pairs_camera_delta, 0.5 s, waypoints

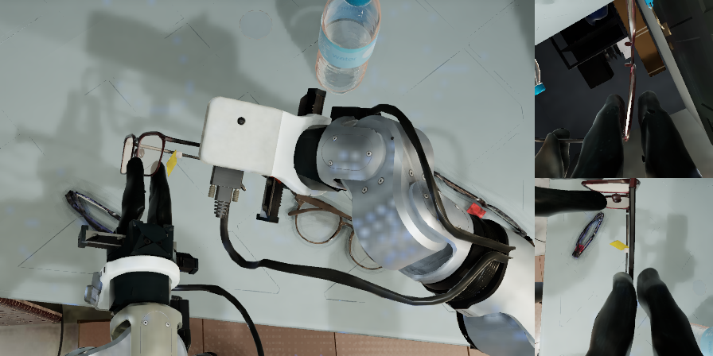R -30 -25 616, -66 -9 75, 18 -98 4, 2. L -109 -4 620, -9 -87 49, -88 -16 -44, 8. Camera 847, 0 -29 -96

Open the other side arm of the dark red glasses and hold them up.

R: position x=-4 y=+7 z=-1 rotation rx=-0.7 ry=+3.7 rz=-0.1 grip=+14 | L: position x=-6 y=+4 z=+7 rotation rx=+2.0 ry=-9.4 rz=+1.5 grip=-8
